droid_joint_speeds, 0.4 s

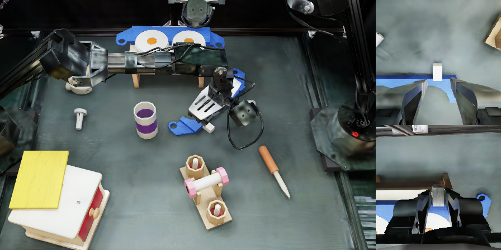R joints -39 32 -29 0 86 -126, 320 -62 149, 2 0 -100, -3 -100 0, 17. L joints 4 52 -47 1 86 48, 49 -94 57, 1 1 -100, -71 70 0, 35. Camera -500 -11 857, 55 -3 -84, -2 -100 2

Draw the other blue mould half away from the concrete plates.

[0.09, -0.13, 0.23, 0.00, -0.10, 0.07, 1.00, -0.01, 0.00, 0.00, 0.01, 0.00, -0.01, 0.43]
